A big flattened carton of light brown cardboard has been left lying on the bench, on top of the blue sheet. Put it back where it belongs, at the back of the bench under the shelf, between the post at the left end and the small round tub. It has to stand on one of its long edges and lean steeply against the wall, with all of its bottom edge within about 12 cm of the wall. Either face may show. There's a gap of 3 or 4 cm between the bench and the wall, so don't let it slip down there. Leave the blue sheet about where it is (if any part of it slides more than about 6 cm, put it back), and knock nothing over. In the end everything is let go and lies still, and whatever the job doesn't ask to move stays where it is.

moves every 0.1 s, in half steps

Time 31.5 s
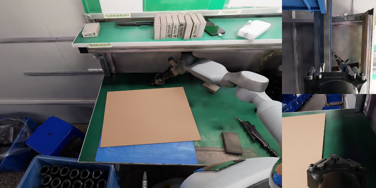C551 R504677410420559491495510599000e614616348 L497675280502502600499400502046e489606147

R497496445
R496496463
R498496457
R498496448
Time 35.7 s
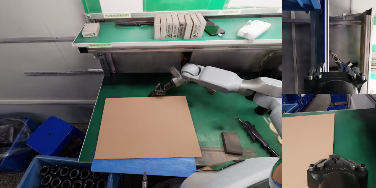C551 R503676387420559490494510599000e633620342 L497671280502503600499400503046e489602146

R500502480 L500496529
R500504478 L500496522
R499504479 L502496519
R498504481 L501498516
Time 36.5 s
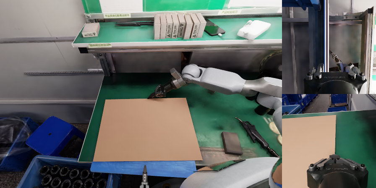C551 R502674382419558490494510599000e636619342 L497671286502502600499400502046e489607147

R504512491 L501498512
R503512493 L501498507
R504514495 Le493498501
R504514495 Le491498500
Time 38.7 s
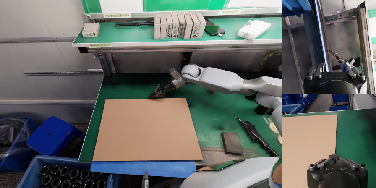C551 R502675383420559487493512599000e634618342 L498672279502501600518402501046e489604146

R489502537 L495522454498498532460
R500500500500500500500 L500500500500500500460
R500500500 L500500500500500500466
R499490497 L502498496501500507485
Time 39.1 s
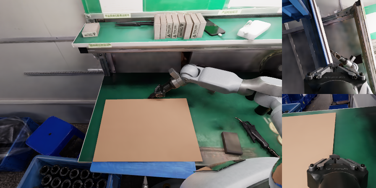C551 R502677383421560487493512599000e633618343 L498673276501501600525403501001e491602146

R496490503 L498508490
R496490503 L500502496
R496490505
R496490505
R496490503
R496490503
R496490503
R496492503
R496492503
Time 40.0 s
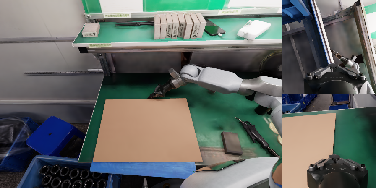C551 R502677383421559487493512599000e633618343 L497674275501502600526404501000e492602146

R498494504
R498494504
R498496504
hold
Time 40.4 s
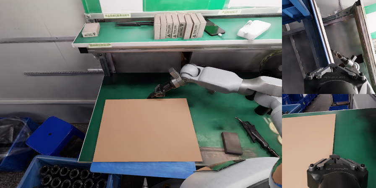C551 R502676383420559487493512599000e633618343 L497674275501502600526404501000e492602146

hold
hold
L499508493499500515500
L500516487500500529500
L498518490500500533500
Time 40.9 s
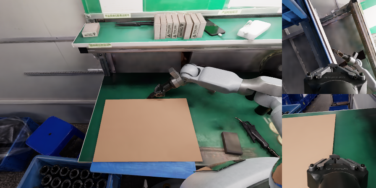C551 R501676383420559487493512599000e633618343 L498676274501502600539408501000e493602146

L497514496500500533500e496508500
L496508509502498529500e490510502
L501502516501500525500
L500500522501500512500
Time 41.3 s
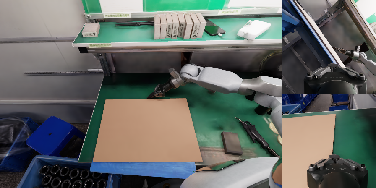C551 R501676383420559487493512599000e633618343 L498677275500502600557418501000e493604146

L499496526
L501496531
L503496537
L501496525
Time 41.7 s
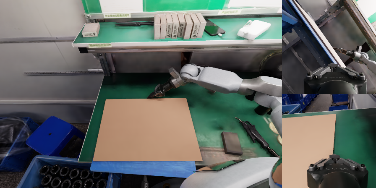C551 R501676383420559487493512599000e633618343 L498678280500502600557418502000e493607147

L500494522
L502496523
L501494525
L501494516e483510503
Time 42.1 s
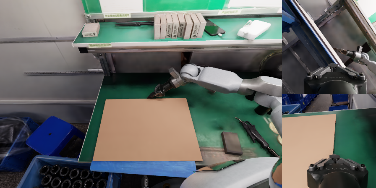C551 R501676383420559487493512599000e633618343 L498678283500502600557418502000e493610147

L501496516e483508503
L501496516
L503494517
L504494515
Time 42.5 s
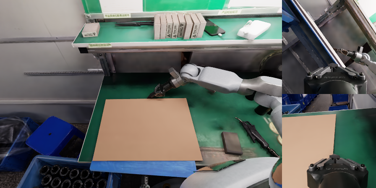C551 R501676383420559487493512599000e633618343 L498678286500502600557418502000e491611148

L502494514
L502494514
L503494512
L502494510
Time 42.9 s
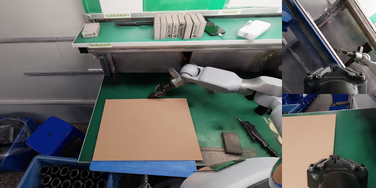C551 R502676383420559487493512599000e633618343 L498678287500502600557418502000e491612148

L502494505
L502494505
L502494505
L502494505
L501496503
hold
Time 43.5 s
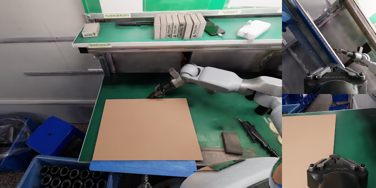C551 R502676383420559487493512599000e633618343 L498677288500501600557418501000e491613148

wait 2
R500500504 L501514489501500485500
R498500508504502502500 L500530478498500471500
R498500513 L499530460497502465500
R501502512 L498516448497502463500
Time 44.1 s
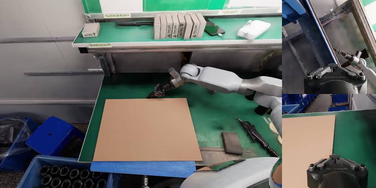C551 R501675384420559488493510599000e633618343 L498679283501500600538408500000e488612148

R502504510 L500506445496500463518
R499504506 L500500445496500463518
R501506503 L501490465497500463527
R503506504 L501488485497500465517
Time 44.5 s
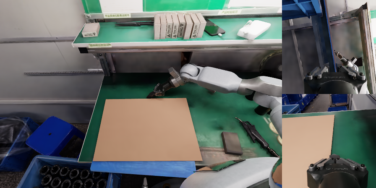C551 R501676385420558489493510599000e632619343 L497678275501502600512401502023e485606147

R503506499 L503488508498500472510
R502506496 L503494521497500479500
R502506496 L501500527499500488496
R504504500 L501500527499500497495
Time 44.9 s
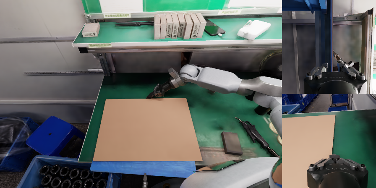C551 R500676384420558488493510599000e632619343 L497676280501502600500400502028e484607148

R505504503 L500504513498500499471
R505504504 L499502502500500500473
R505504504e501492503 L499504497500500500484
R505504504 L499504497
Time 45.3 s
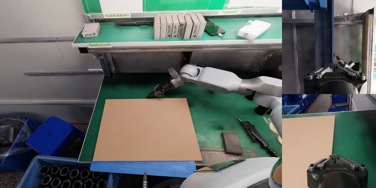C551 R500676384419558489493510599000e633618343 L497676281501502600499400502002e483608148

R505508503 L499504497
R504508500 L499504497
R503506499 L499504497
R503504499
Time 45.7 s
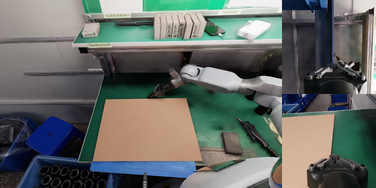C551 R501676385420559489494510599000e633618343 L497676281501502600499400502002e483608148

L500502513
L500500529
L500498538
L501498536e514524502
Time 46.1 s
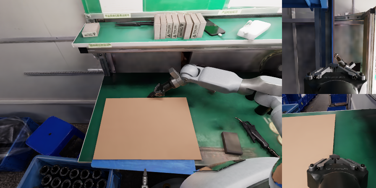C551 R501676385420559490494510599000e633618343 L498677286502502600499400502002e484611149

R499500497 L501498525e515516501
R500502496 L498498513
R499502497 L497498505
L498498504499500502529
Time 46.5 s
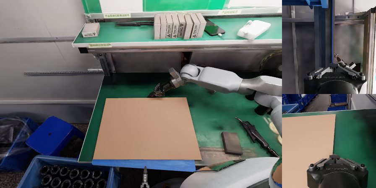C551 R501676385420559489494510599000e633618343 L498677288502503600499400503004e485613149

L498498504499500502529
L499498502500500500522
L500502500500500500507
hold
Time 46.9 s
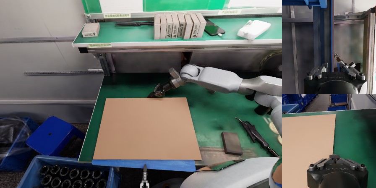C551 R501676385420559489494510599000e633618343 L498676288502502600500400502029e485613149

hold
hold
L500500491
L499498484
L500498482
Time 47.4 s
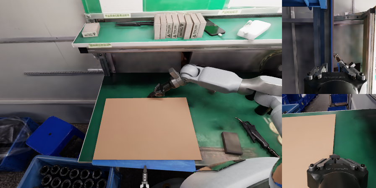C551 R501676385420559489494510599000e633618343 L497676286501502600500400502030e485612148

L501498485
L500498487
L500500487
L499500488
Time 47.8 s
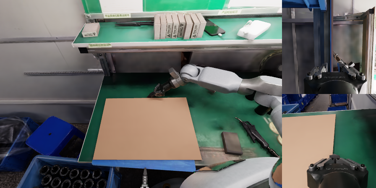C551 R501676385420559489494510599000e633618343 L497676284501502600499400502030e485610148

L499500488
L500498491
L500500496
hold
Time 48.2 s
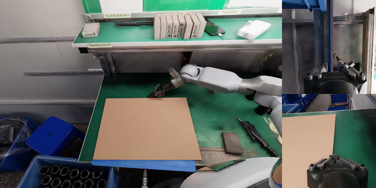C551 R501676385420559489494510599000e633618343 L497676283501503600499400503030e485609148

hold
hold
L500502509500500500486
L500506520500500500486
L500504518500500500474
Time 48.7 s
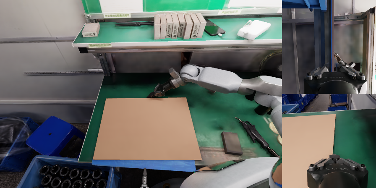C551 R501676385420559489494510599000e633618343 L497676285502503600500400503014e485610148

L501502507500500500481
L502500501500500500491
hold
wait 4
R501500485 L501500512
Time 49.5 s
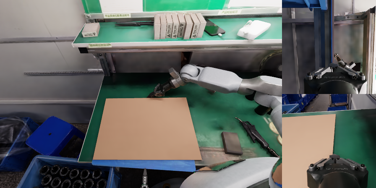C551 R501676385420559489494510599000e633618343 L497677286502503600500400503000e485611148

R498500471 L501500521
R499500473 L500498518
R501498485 L500498509
R500498496 L500498504501500498530
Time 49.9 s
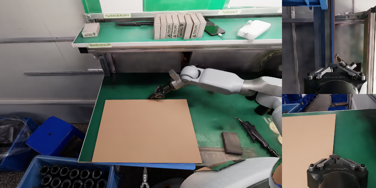C551 R501676382420559489494510599000e635618342 L498677288502503600500400503002e485613149

L500498504501500498530
L499498502500500500524
L498502499498500499508
L499502497
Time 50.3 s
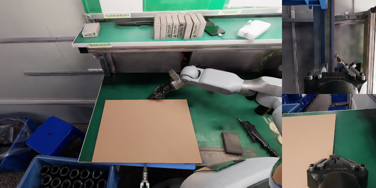C551 R501677381420559489494510599000e635618342 L498677288502503600499400503029e485613149

hold
hold
hold
R501498489 L499496479
R500498478 L500492458
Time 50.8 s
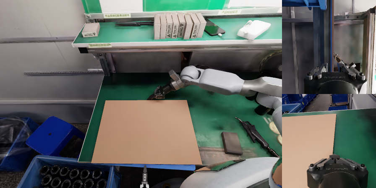C551 R501677380420559489494510599000e635618342 L497676285502502600499400502029e485611148

R499498464 L499498469
R498498457 L499502488
R498496457
R499496464e515490496
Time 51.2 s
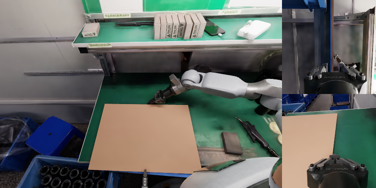C551 R501677371420559488494511599000e639619340 L497676283502503600499400503029e485608148

R499496475e512486499
R501498489
R502498492
R502498492
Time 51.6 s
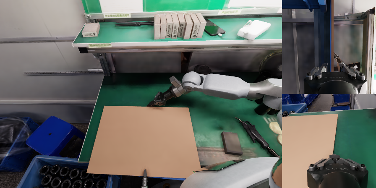C551 R500676367420559488493510599000e640618340 L497676283502503600499400503029e485608148

R501500489
R502500492
R501500494
R501500494e503486504
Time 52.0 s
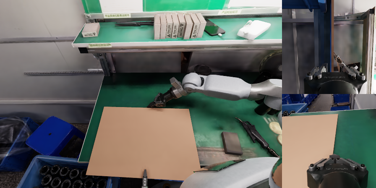C551 R500676366420558489494510599000e641618339 L497676283502503600499400503029e485608148

R502500492e503484504
R503502488
R502502490
R501504489
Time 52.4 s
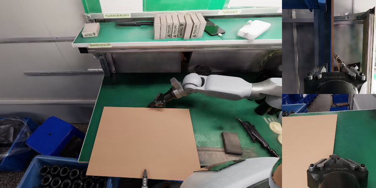C551 R500676366419558490495509599000e642616340 L497676283502503600499400503029e485608148

R501504489
R501504489
R501504489
R501504489
R501504489
R501504489
R501504489
R501504489
R501504489
R501504489
R501504489
R500502500 L499502479500500500492
R498500513 L498504457500500500492
R493498523 L498510466497500501472
R488494534 L500508487497500501476
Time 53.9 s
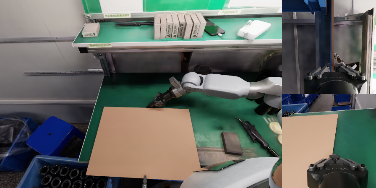C551 R500676367420559487493511599000e640616341 L497676277502503600499400503010e485605147

R487492542 L500502500500500500487
R488492545 L500502500500500500494
R486494544e473484516 L502502514500500500494
R486496544e473484516 L502502528500500500494
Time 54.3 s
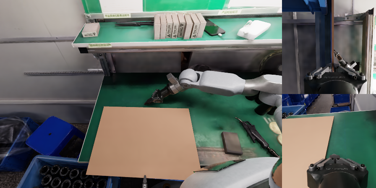C551 R497675372420558488493511599000e635615343 L497676279502503600500400503007e485606147

R489500541 L502500538
R489500541 L502500538
R492502531 L504500537
R496504522 L504502537e515530505
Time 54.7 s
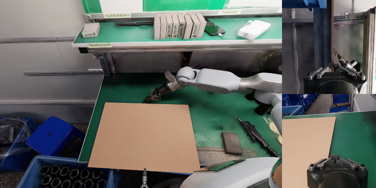C551 R495676377420558488493511599000e631614345 L497676286502503600500400503006e485610148

R501502516 L502502523e514520502
R501504512 L500502509
R501504507
R501504507 L499502502500500500524
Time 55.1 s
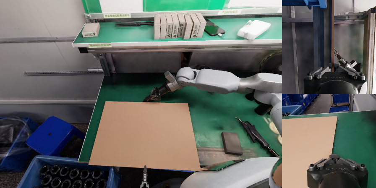C551 R494676377420558488493511599000e631614345 L498676288502503600499400503008e486612148

R501502507 L499502502500500500524
R502500510 L499500502500500500520
R502500510 L502500501500500500506
R501500512
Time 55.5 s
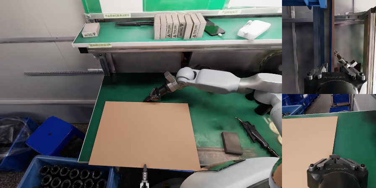C551 R494676377420558488493511599000e631614345 L497676288502503600499400503029e486612148

R501500512
R502500510
R501498507
R502498505 L501498489
